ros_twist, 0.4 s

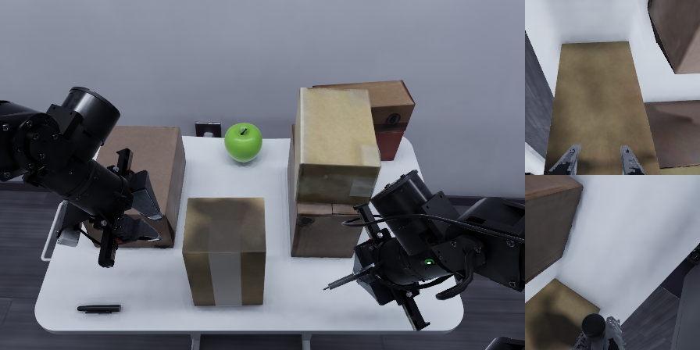R 174 -165 127, 31 26 -91, -84 -38 -39, 9. L 227 133 174, 10 -46 -88, 99 1 11, 24. Camera -120 -4 698, 65 -3 -76, -2 -100 2

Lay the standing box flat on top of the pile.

right_twist: {linear: {x: 0.021, y: -0.078, z: -0.096}, angular: {x: 0.21, y: 0.55, z: -0.44}}
right_gripper: {position: 0.000}
left_twist: {linear: {x: 0.002, y: 0.022, z: -0.079}, angular: {x: 0.04, y: 0.06, z: 0.00}}
left_gripper: {position: 0.042}
